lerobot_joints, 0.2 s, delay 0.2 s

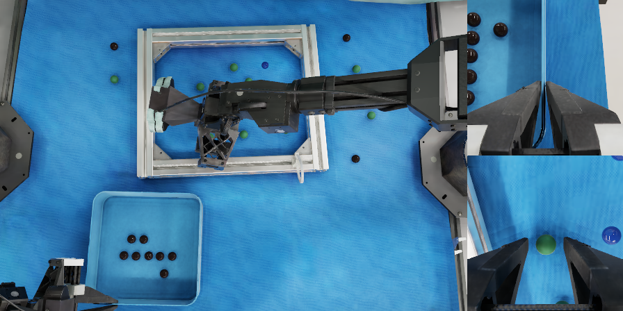R joints -5 32 -1 0 47 0, 47 37 21, 1 20 -98, 99 -10 -1, 28. L joints -65 8 44 -104 -44 54, -258 193 62, 0 -73 -68, -100 0 0, 3. Camera -159 11 791, 21 -3 -98, 2 -100 3
{"right_j1.pos": -5.4, "right_j2.pos": 32.1, "right_j3.pos": -0.6, "right_j4.pos": 0.3, "right_j5.pos": 46.9, "right_j6.pos": 0.5, "right_grip.pos": 45, "left_j1.pos": -64.6, "left_j2.pos": 8.1, "left_j3.pos": 44.3, "left_j4.pos": -104.0, "left_j5.pos": -43.8, "left_j6.pos": 53.8, "left_grip.pos": 4}

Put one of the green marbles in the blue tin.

{"right_j1.pos": -5.3, "right_j2.pos": 32.9, "right_j3.pos": -1.0, "right_j4.pos": 0.3, "right_j5.pos": 46.7, "right_j6.pos": 0.5, "right_grip.pos": 45, "left_j1.pos": -64.6, "left_j2.pos": 8.1, "left_j3.pos": 44.3, "left_j4.pos": -104.0, "left_j5.pos": -43.8, "left_j6.pos": 53.8, "left_grip.pos": 0}
